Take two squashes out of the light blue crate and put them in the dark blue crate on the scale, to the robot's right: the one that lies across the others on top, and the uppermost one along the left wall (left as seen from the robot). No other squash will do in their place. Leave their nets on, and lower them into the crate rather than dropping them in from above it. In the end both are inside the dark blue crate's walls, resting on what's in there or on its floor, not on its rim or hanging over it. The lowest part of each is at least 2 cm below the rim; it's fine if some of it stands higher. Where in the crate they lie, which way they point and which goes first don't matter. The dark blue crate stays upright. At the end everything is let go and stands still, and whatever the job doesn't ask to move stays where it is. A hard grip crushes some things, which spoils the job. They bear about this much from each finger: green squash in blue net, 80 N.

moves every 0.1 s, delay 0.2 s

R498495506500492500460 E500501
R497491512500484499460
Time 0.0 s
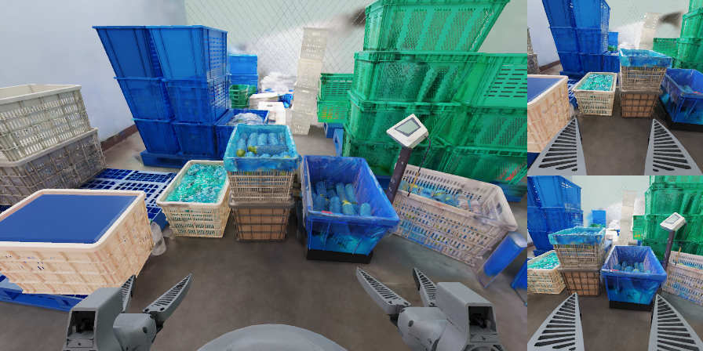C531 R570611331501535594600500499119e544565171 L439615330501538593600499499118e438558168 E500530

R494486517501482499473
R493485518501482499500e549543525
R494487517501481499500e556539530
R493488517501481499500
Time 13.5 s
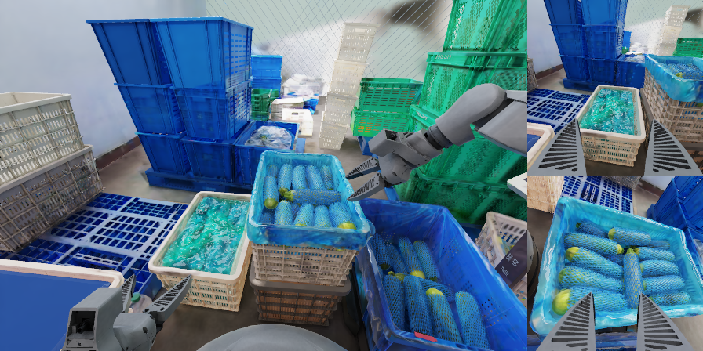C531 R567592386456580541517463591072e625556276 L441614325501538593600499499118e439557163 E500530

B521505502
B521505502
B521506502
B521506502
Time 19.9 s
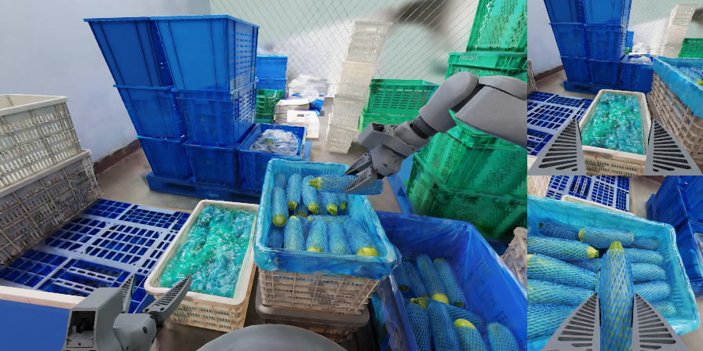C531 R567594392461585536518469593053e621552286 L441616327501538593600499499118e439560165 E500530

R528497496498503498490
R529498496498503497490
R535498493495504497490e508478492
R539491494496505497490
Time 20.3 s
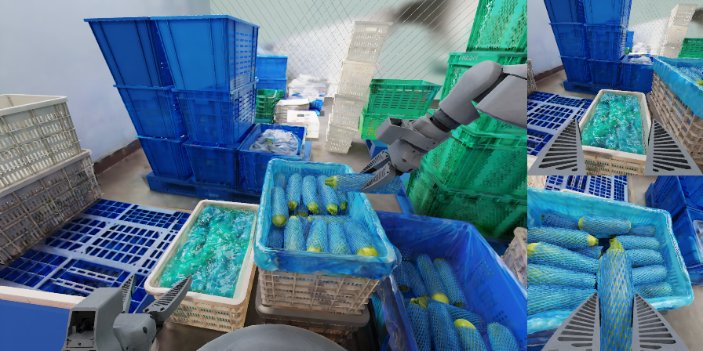C531 R579592389466588534522472594053e624548284 L441616327501538593600499499118e439560165 E500530

R528481501500504498490
R527485499499504498490
R533491495497504498490
R538483498498504498490
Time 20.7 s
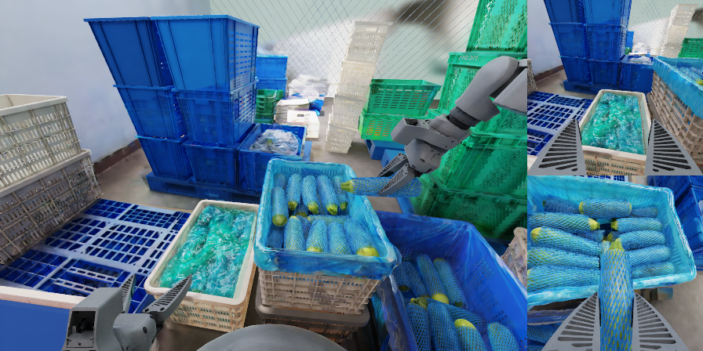C531 R591594385471591529526479594053e627540281 L441616327501538593600499499118e439560165 E500530

R525480502500503498490
R524478504501503498490
R530491496498504498490
R537488498498505497490
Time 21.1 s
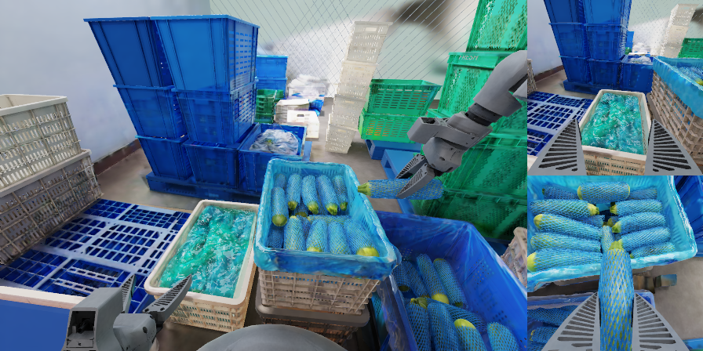C531 R603593382475594524529483594053e628531279 L441616327501538593600499499118e439560165 E500530

R523486501499503498490
R523489502499502498490
R530500498496503498490
R536501498496505497490
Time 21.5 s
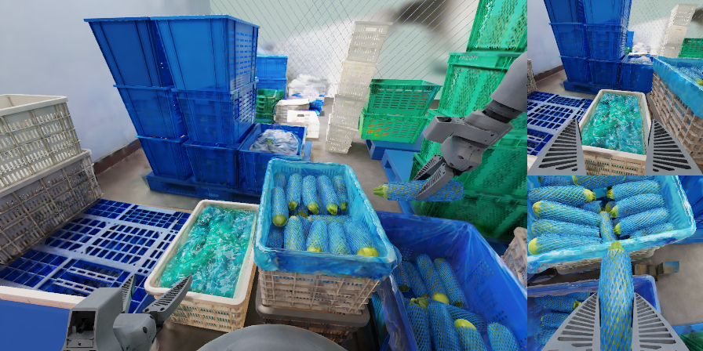C531 R615592380479596521534487593053e627524279 L441616327501538593600499499118e439560165 E500530

R523497501498503497490
R521504500501507499490
R527513499502512500490
R525515496501511500490e504500491
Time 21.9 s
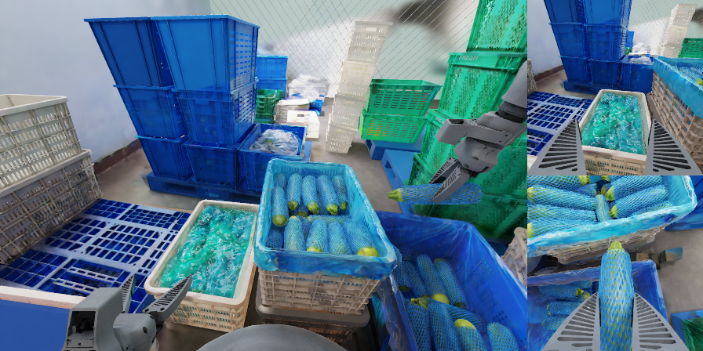C531 R626594379483597517539490592053e626519280 L441616327501538593600499499118e439560165 E500530

R523520496501512500490e505500489
R524516502504516501490
R518516499503512501490
R516521497502512501490
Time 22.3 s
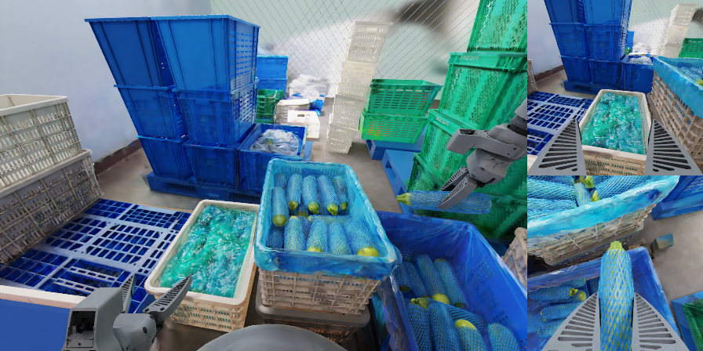C531 R636601378486596523554488583053e628520276 L441616327501538593600499499118e439560165 E500530

R518527500503514501490
R517527497502512501490
R515529496502512502490
R516531498502515502490e502509493
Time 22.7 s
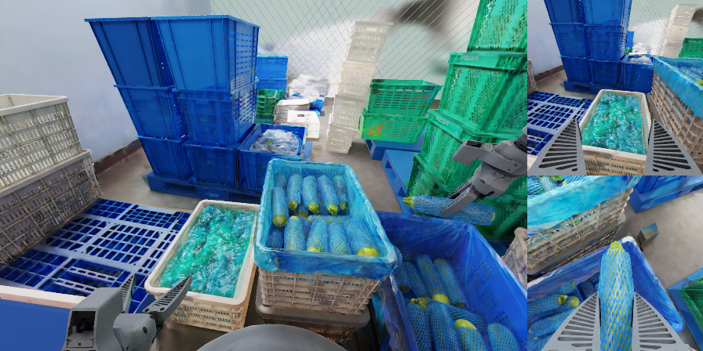C531 R643609379490595530568484571053e630525272 L441616327501538593600499499118e439560165 E500530

R515528497501513501490e501506495
R516528496502512500490
R517532497503513500490
R515531495502512501490
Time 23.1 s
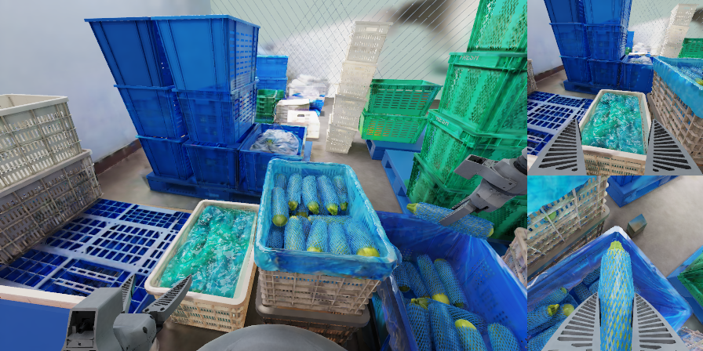C531 R649619380494593536580483557053e631528270 L441616327501538593600499499118e439560165 E500530

R514531495502512499490
R516534495503513498490
R514533494502512498490
R514533494502512498490
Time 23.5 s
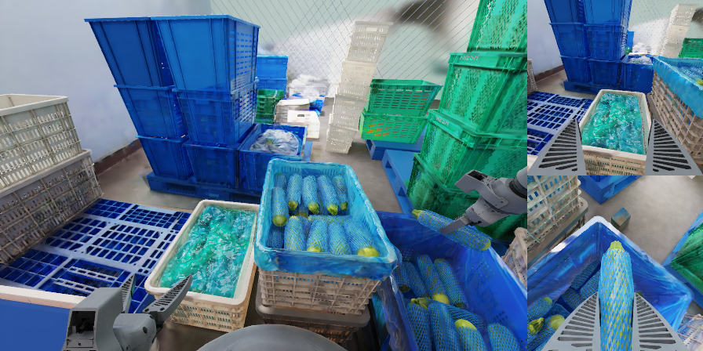C531 R655631380502591542589480540053e632533267 L441616327501538593600499499118e439560165 E500530

R514535495503512498490
R514534494503511498490
R513534494503510498490
R513535495503511497490
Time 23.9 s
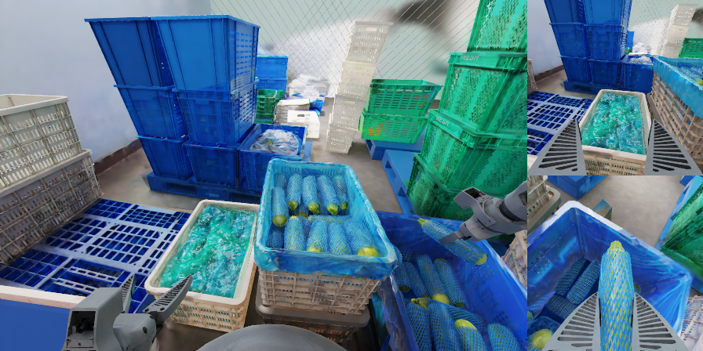C531 R661643379512588545594475522053e632538266 L441616327501538593600499499118e439560165 E500530

R514537495503511497490
R509524496501506498490
R509524496501507498490
R511529499504510498490e496507510
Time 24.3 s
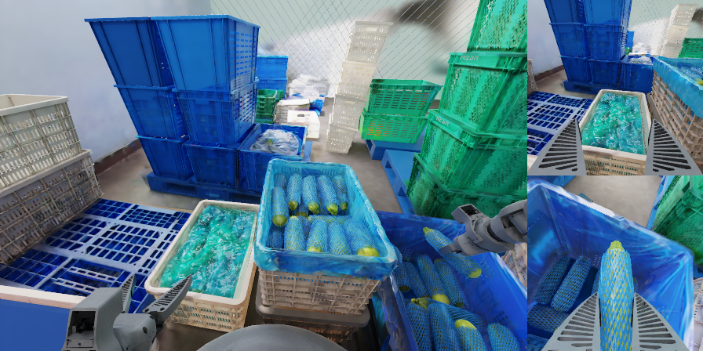C531 R666656377522586547596472507053e631542267 L441616327501538593600499499118e439560165 E500530

R513537495504511498490
R509521498502506498490
R507523498501506498490
R509530499503511497490
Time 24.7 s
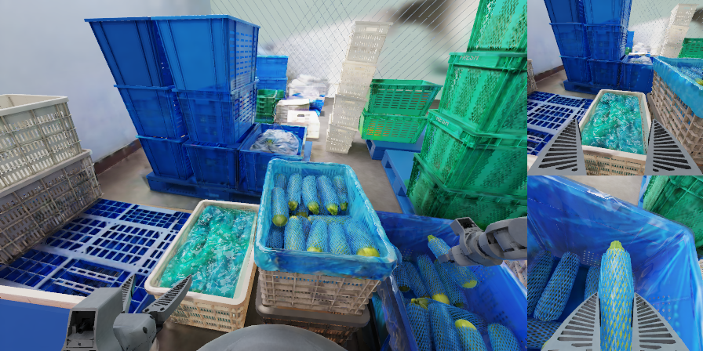C531 R670667376530583547595470492053e630545270 L441616327501538593600499499118e439560165 E500530

R509533496503510497490
R505532494501504499490
R505528496
R504524497
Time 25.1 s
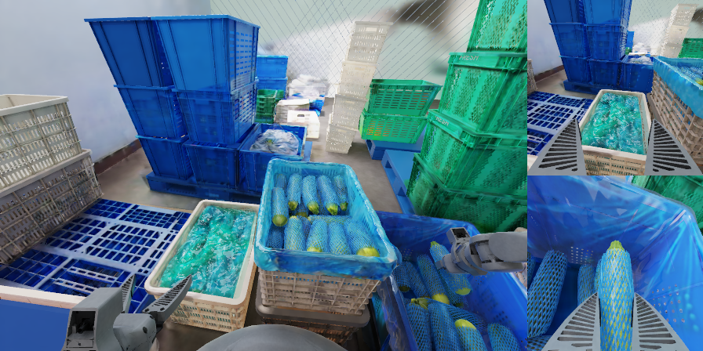C531 R673677376538580546592468479053e627551274 L441616327501538593600499499118e439560165 E500530

R503519498
R502515498
R502512499
R501510500
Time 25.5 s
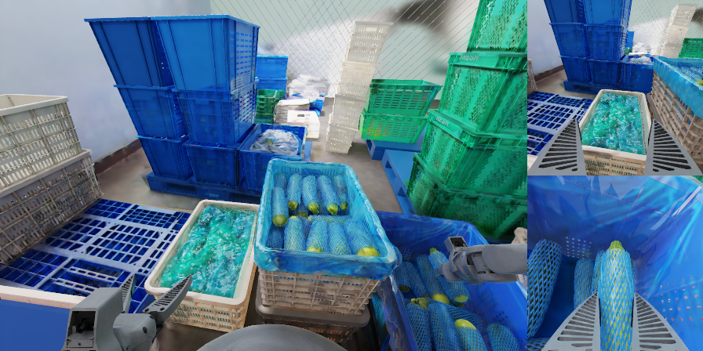C531 R675685376539580546592468479053e624557277 L441616327501538593600499499118e439560165 E500530

R501509500
R501507500
R501506499
R500506500
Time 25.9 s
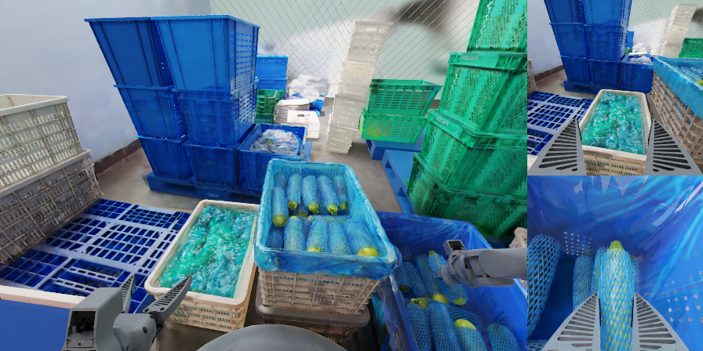C531 R675688375539580546592468479053e623560278 L441616327501538593600499499118e439560165 E500530

R500506500
R500505500
R500503500500500500515
R500501500500500500515
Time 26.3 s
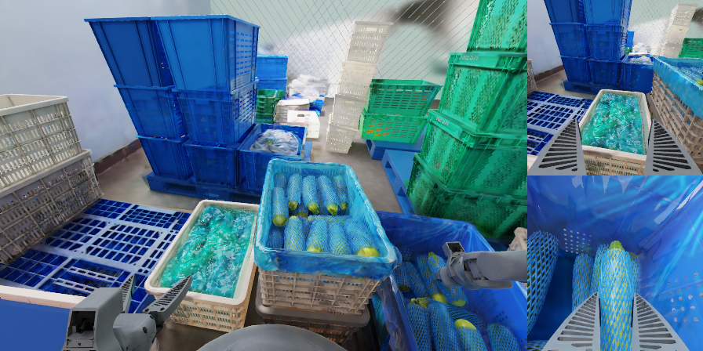C531 R675690375539580546592468479053e622562279 L441616327501538593600499499118e439560165 E500530

R500500500500500500510
hold
hold
hold
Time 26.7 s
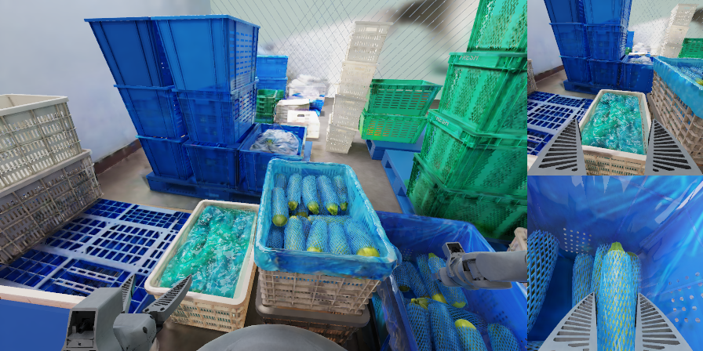C531 R675691375539580546592468479065e622562279 L441616327501538593600499499118e439560165 E500530

hold
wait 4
R491480494
R481460487
R478445497501498502500
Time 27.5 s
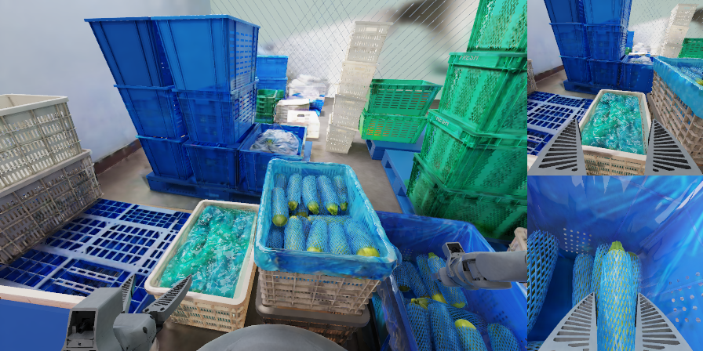C531 R674690375539580545592467479065e623560277 L441616327501538593600499499118e439560165 E500530

R478441508502496504500
R479441515502496504505
R479443517502496504505
R477445519502495504500
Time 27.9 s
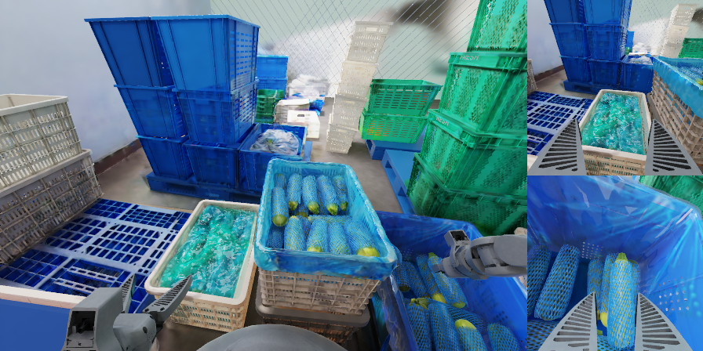C531 R665671373534582547594470483066e630547268 L441616327501538593600499499118e439560165 E500530

R475447519502495504500
R473447522502496503500
R472447523501496503500
R471449522501496503500
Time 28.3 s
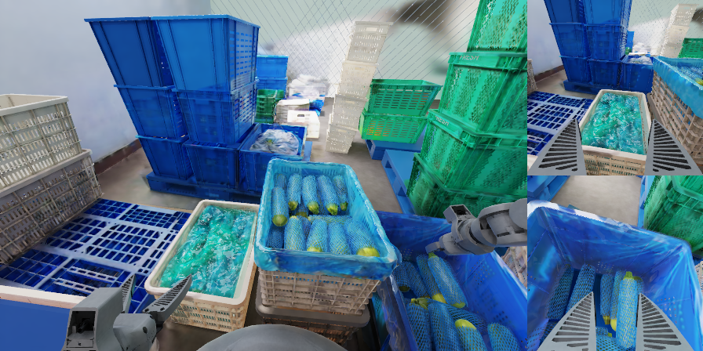C531 R655651379527583549596476489069e632541264 L441616327501538593600499499118e439560165 E500530

R470450522501496503500e499491508
R469450522501496503500
R470459515500496503500
R469455518500495503500
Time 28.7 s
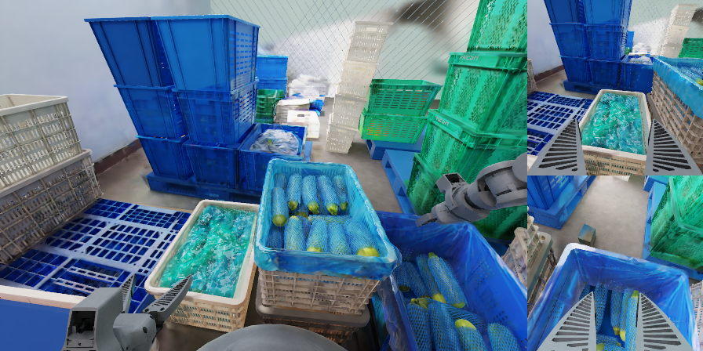C531 R644630388521583552598480493069e632537266 L441616327501538593600499499118e439560165 E500530

R469451521501495503500
R469451520501495503500
R468453519501495504500
R462457518501495504500
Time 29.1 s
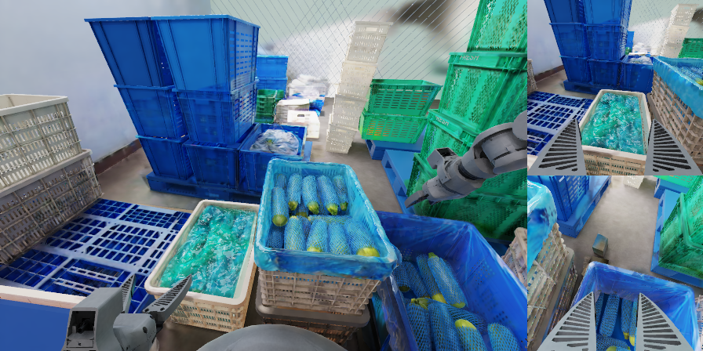C531 R632613395513584553599484500069e630531272 L441616327501538593600499499118e439560165 E500530

R457460515501495504500
R460471509500497504500
R464481505500499504500
R466486503500499505500
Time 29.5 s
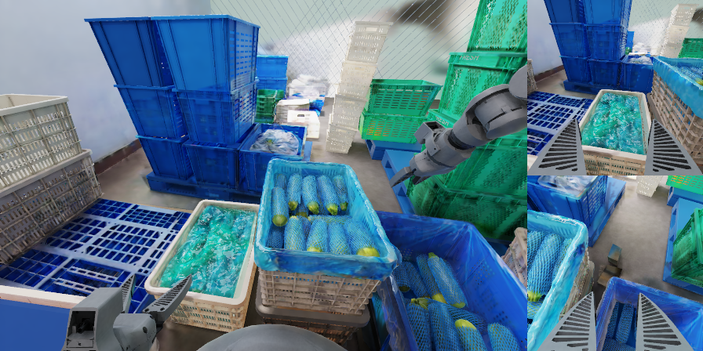C531 R616597401504584554599491506069e628524279 L441616327501538593600499499118e439560165 E500530

R477489503501499503500
R477493501501500504500e499503503
R467496498500501506500
R464505494498501506500
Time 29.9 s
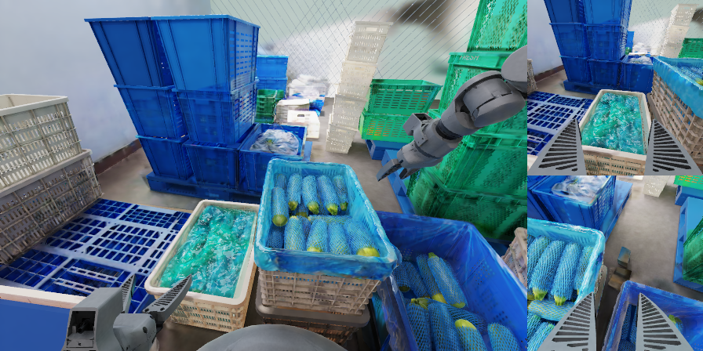C531 R604592403499584555600497507069e626522281 L441616327501538593600499499118e439560165 E500530

R476502497499500504500
R476503497500500504500
R468505494499501505500
R464507492499500505500
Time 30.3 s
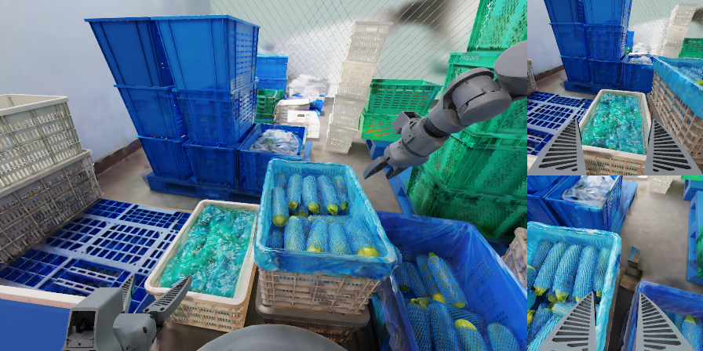C531 R593592401493584554600505505069e626522282 L441616327501538593600499499118e439560165 E500530

R477506495500500503500
R477507494499500504500
R470509492499501505500
R465510491499501505500
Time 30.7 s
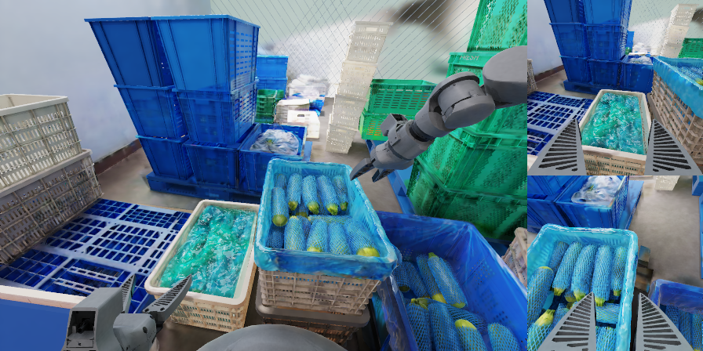C531 R581593400488583554599511505069e626523282 L441616327501538593600499499118e439560165 E500530

R476508493499500504500
R477508494498500504500e499508503
R469509492498501505500e498509504
R464513490498501505500
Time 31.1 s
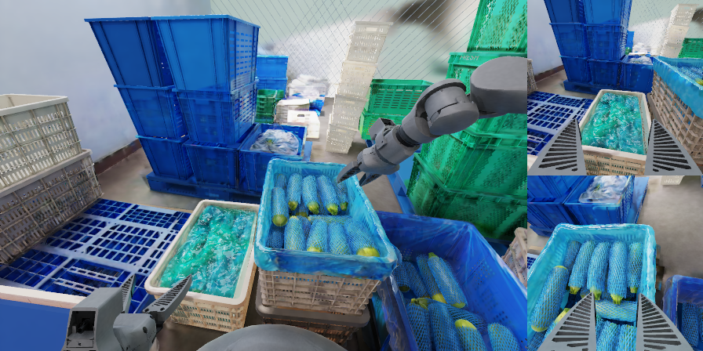C531 R570595398483583554598517504069e626524283 L441616327501538593600499499118e439560165 E500530

R476507493499500504500
R476504495500500504500
R468505494500501505500
R462507492499501506500
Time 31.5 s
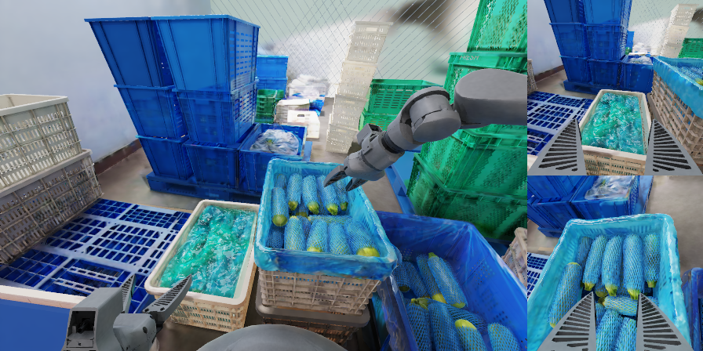C531 R558598395478582553597524503069e625527284 L441616327501538593600499499118e439560165 E500530

R475505494499500504500
R476506494499500504500
R468506493499501505500
R464507491499500505500
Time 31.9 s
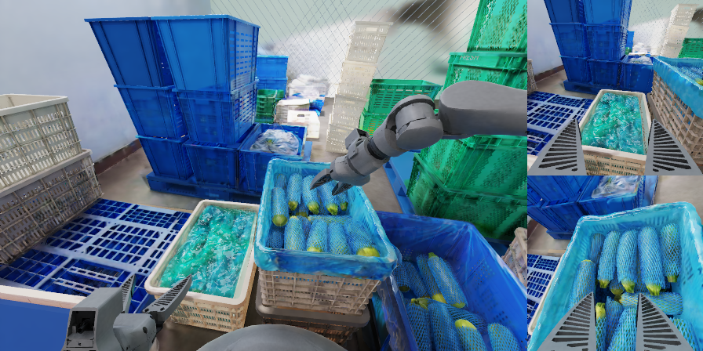C531 R547600393474581552595530502069e624528286 L441616327501538593600499499118e439560165 E500530

R475505494499500504500
R479504495499500503500
R479503495500500503500
R480504495500500503500
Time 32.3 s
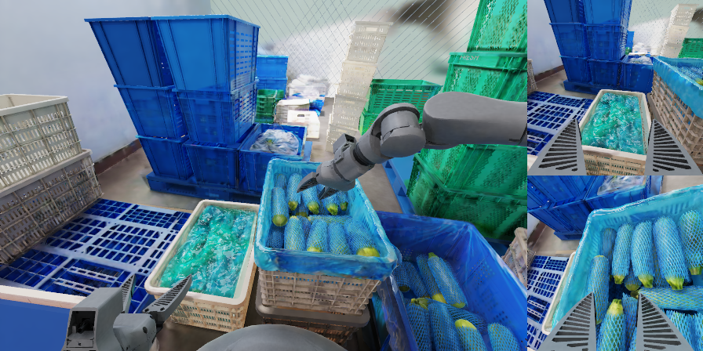C531 R536602391469580552593536500069e623529288 L441616327501538593600499499118e439560165 E500530

R484503496
R487502496499500502500
R489502496
R491502497500500502500
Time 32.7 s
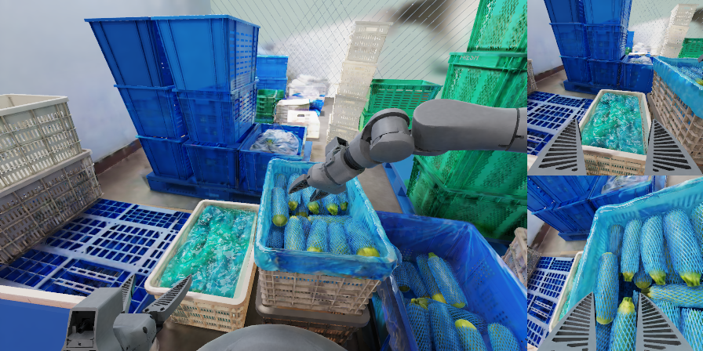C531 R530603390467579552592539500069e622530290 L441616327501538593600499499118e439560165 E500530

R492501497
R493501498
R493501499500500501500
R493501498
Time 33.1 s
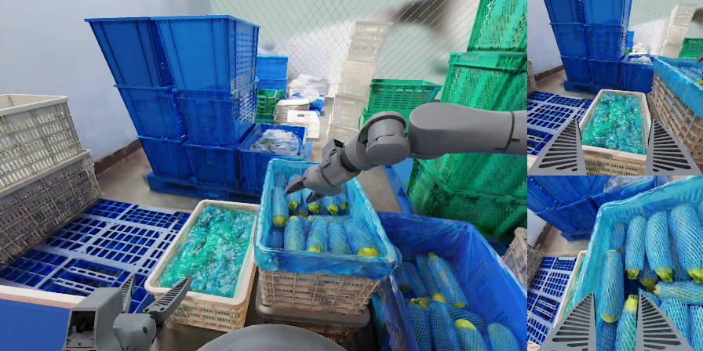C531 R526604389465578552591541500069e621530291 L441616327501538593600499499118e439560165 E500530

R495501498
R497500499
R498500499
hold
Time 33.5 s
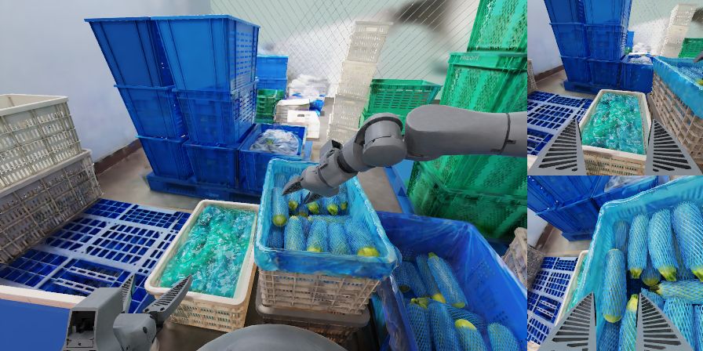C531 R525604389465578552591541500069e621530292 L441616327501538593600499499118e439560165 E500530

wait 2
R493512507499500501500
R488523515499499501500
R487530519499498501500
R493521512
R494523510
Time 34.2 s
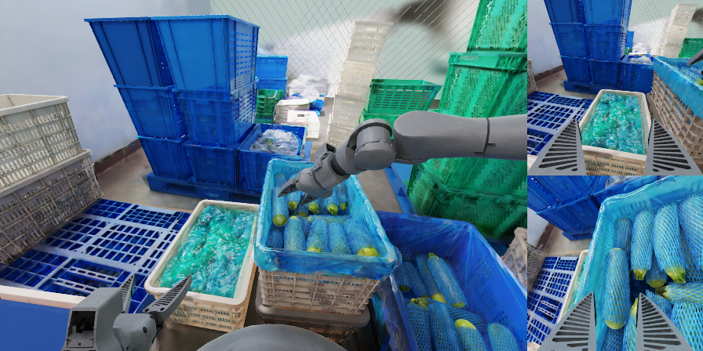C531 R521609393463577551590543500069e618532295 L441616327501538593600499499118e439560165 E500530

R491528515
R489533517
R493523510e488516509
R496516506e493513505
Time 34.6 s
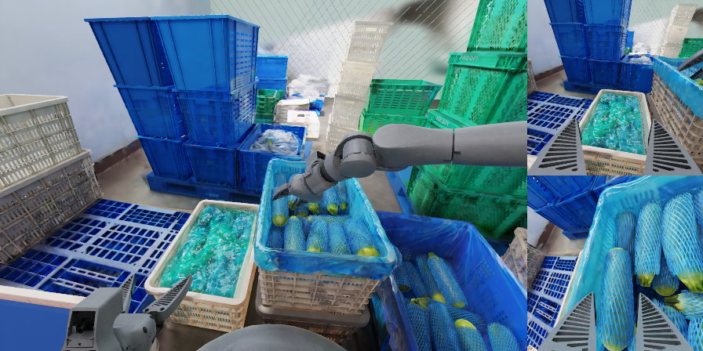C531 R517618399462577551590544501069e613535300 L441616327501538593600499499118e439560165 E500530

R497515505
R498510503500499499491
R500503502501499499491
R502501501501500499483
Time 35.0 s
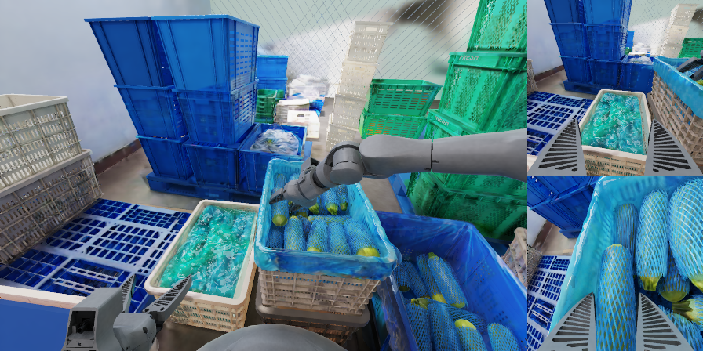C531 R515624402462578550590543501067e609539303 L441616327501538593600499499118e439560165 E500530

R501501500500500499483
R502501500500500499483
R502501500500500500483
R502501500500500500491
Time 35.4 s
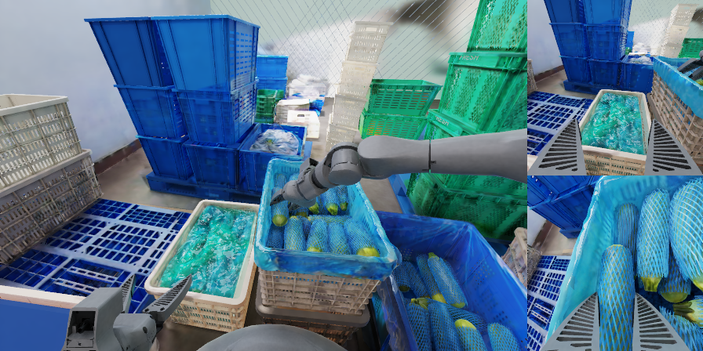C531 R514624402462578550590543501056e609540304 L441616327501538593600499499118e439560165 E500530

R501501500500500500491
R510482500500500499491
R518463499
R526453501
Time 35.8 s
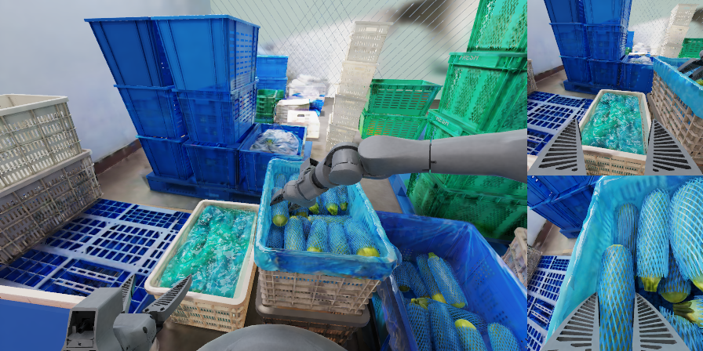C531 R515624402463578550590543501056e609539303 L441616327501538593600499499118e439560165 E500530

R529451503e518489483
R533453503e518492482
R536461500
R538461501
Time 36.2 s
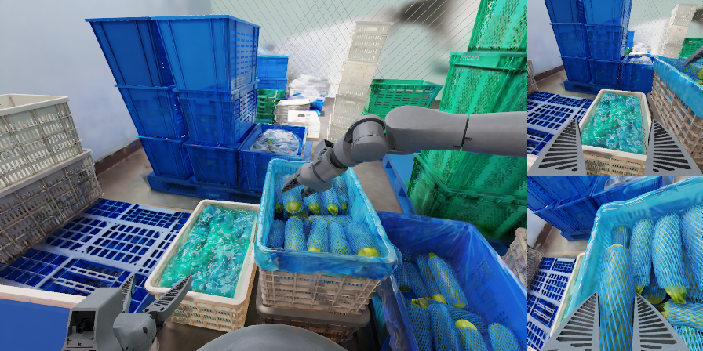C531 R526608401463578550591541501056e615534298 L441616327501538593600499499118e439560165 E500530

R538458504
R522472504
R506485503
R497493501
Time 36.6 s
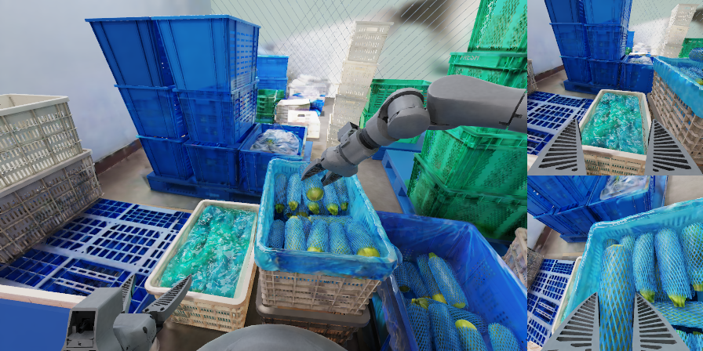C531 R541596401464579550591541501056e620530292 L441616327501538593600499499118e439560165 E500530

R497494501
R497494501
R497494501
R497495501
R498497501
R499498500
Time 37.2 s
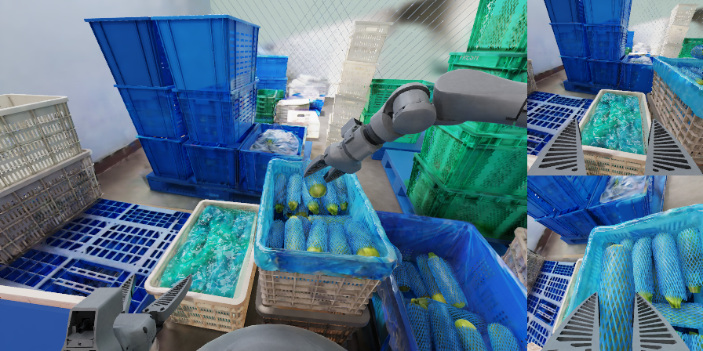C531 R541594401463578550591542501056e621530292 L441616327501538593600499499118e439560165 E500530

hold
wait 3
R515499499500499497490
R530499498500499494490
R540499499501500491490
